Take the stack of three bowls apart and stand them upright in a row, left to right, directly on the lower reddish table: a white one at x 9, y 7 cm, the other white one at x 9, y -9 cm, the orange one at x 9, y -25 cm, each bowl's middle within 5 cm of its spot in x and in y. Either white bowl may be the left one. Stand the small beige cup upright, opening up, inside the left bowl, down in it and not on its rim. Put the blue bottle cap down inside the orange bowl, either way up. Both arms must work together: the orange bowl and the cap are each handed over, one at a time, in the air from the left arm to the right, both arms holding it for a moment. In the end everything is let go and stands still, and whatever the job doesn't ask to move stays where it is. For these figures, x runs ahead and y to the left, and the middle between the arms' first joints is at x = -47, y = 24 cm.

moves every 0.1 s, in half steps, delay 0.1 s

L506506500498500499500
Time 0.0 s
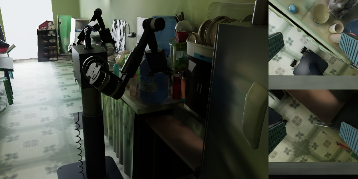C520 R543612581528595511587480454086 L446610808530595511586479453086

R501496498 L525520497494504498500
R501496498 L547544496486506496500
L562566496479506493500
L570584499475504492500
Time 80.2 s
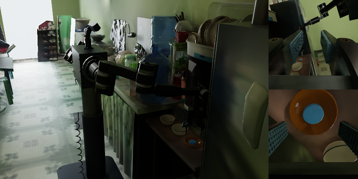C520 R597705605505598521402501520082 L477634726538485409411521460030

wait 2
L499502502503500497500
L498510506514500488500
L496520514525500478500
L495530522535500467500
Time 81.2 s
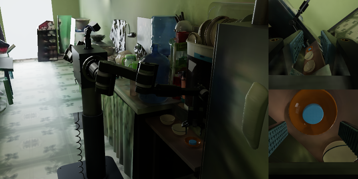C520 R596705605505598521402500520082 L475644734536509407429567479030

L502556588567508444500
L503554601568510446500
L502550609567512450500
L502544614565512454500
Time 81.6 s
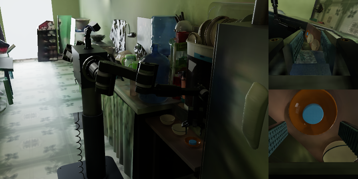C520 R596705605505598521402500520082 L476656753540538417463590524030

L501536616563512459500
L498528612558512466500
L499520601548512473500
L497514585539510480500
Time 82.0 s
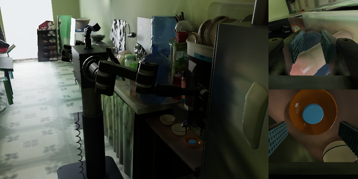C520 R596705605505598521402500520082 L476663776546559434493577564030

L497508564530508486500
L499504539516504492500
L500500515506500496500
hold
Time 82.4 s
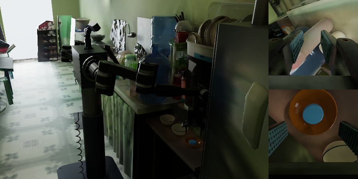C520 R596705605505598521402500520082 L475665787549566443503564577030

hold
hold
hold
L513510505510504496500
L548530525533514483500
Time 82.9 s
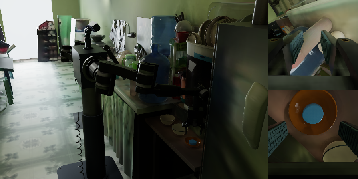C520 R596705605505598521402500520082 L475665788550566444503563578030

L585542545556526469500
L606536547568534463500
L605520540562532465500
L574506525542522477500
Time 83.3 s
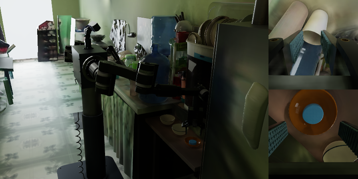C520 R596705605505598521402500520082 L493672797556574463530524592030

L529502508517508490500
L506500500
hold
hold
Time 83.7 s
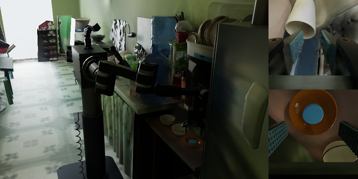C520 R596705605505598521402500520082 L500673799560574469538509592030

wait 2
L506510496
L514518493
L518522493
L518522493
